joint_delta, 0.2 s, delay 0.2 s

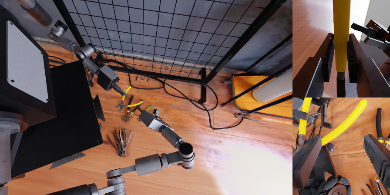R joints 137 -80 -88 -51 61 116 -32, 385 -159 306, -25 79 -56, 54 -36 -76, 42. L joints -94 -73 -40 110 -22 -30 87, 332 -49 301, 49 -80 -35, 35 -18 92, 12. Camera 317 -353 991, 16 34 -93, 93 -36 3

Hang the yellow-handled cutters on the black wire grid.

R505517491442558515275501 L513510469508385537420488
